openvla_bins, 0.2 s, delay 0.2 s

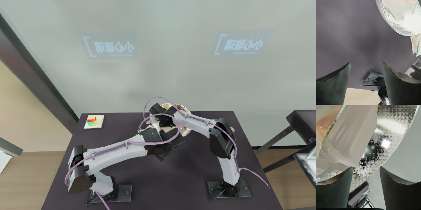R 103 82 883, 16 2 99, -3 -100 3, 52. L 49 227 691, 11 23 97, 68 -72 10, 61. Camera 863, 0 -66 -75

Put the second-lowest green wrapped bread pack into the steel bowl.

140 126 110 123 129 129 152 128 128 128 128 128 128 184
